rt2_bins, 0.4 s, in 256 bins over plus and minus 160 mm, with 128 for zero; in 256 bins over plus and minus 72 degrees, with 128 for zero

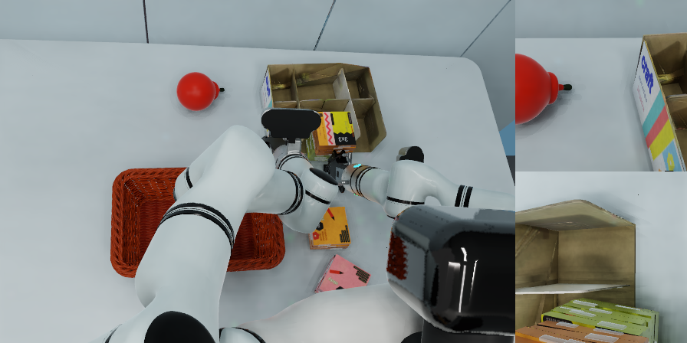R 397 -127 11, 53 5 -85, -85 0 -53, 0. L 449 -1 56, 67 -4 -74, -3 -100 2, 2. Camera 3 205 928, 39 -17 -91, -9 -98 15

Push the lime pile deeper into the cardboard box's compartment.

0 148 128 128 128 128 128 255 128 129 128 128 128 129 255
